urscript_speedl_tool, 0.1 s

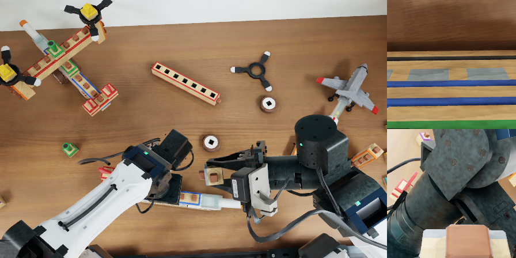R 36 562 134, -95 31 5, -13 -52 85, 31. L -83 801 142, -1 100 -2, 99 1 -11, 64. Camera 893, -1 93 36, 100 1 0

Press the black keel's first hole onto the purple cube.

speedl(in_tool([0.000, 0.000, 0.000, 0.00, 0.00, 0.00]), a=5) # right
rq_move(255) # right
speedl(in_tool([0.059, 0.036, -0.229, -0.13, 0.22, 0.00]), a=5) # left
rq_move(192) # left
